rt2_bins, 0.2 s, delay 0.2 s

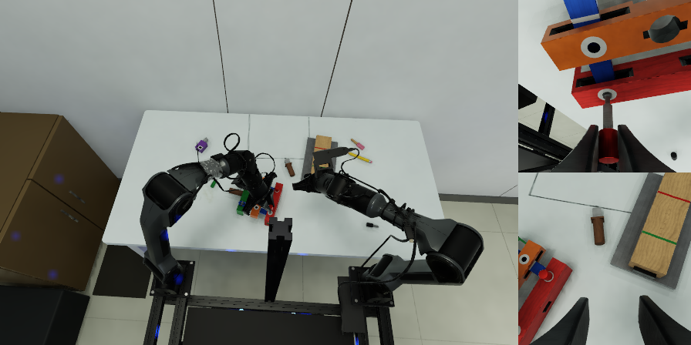R 273 -123 192, 55 14 -82, 24 -97 0, 37. L 215 13 100, -26 -42 -87, 85 -52 0, 14. Camera -179 21 1016, 49 3 -87, 4 -100 -1

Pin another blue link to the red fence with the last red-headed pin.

0 128 128 128 128 128 128 161 128 128 127 128 128 128 226
